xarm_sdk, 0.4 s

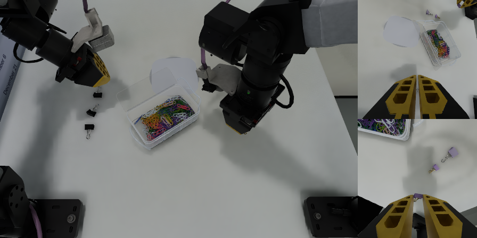R 170 -97 79, -5 -1 -100, 74 -68 -3, 16. L 282 188 76, -6 -66 -75, -94 -21 26, 3. Camera -60 30 513, 48 -1 -88, -1 -100 0
right.set_servo_cartesian([170.3, -97.4, 78.8, -178.0, 2.4, 47.5])
right.set_gripper_position(145)
left.set_servo_cartesian([281.6, 188.5, 76.2, 161.0, -37.2, -65.7])
left.set_gripper_position(26)

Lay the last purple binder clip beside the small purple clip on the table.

right.set_servo_cartesian([167.7, -100.0, 23.0, -176.2, 1.1, 40.0])
right.set_gripper_position(89)
left.set_servo_cartesian([301.2, 150.2, 61.5, 180.3, -54.6, -110.0])
left.set_gripper_position(17)
